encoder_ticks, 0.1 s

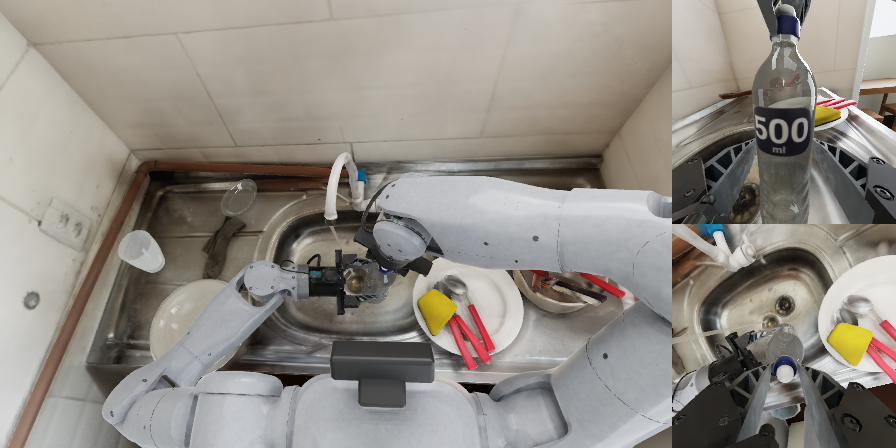R joints -114 70 137 -123 -129 0 -51, 282 -7 178, 9 12 -99, -43 -89 -15, 26. L joints 89 -34 -61 -115 -36 -5 -47, 292 9 64, 10 -98 -17, -99 -8 -10, 60. Camera 1 -2 882, 47 12 -88, 4 -99 -11
746,2846,3611,651,584,2048,1464,26,3062,1665,1358,740,1636,1995,1518,60

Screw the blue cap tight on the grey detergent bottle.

749,2853,3609,653,676,1944,1474,0,3062,1665,1358,740,1636,1995,1517,20
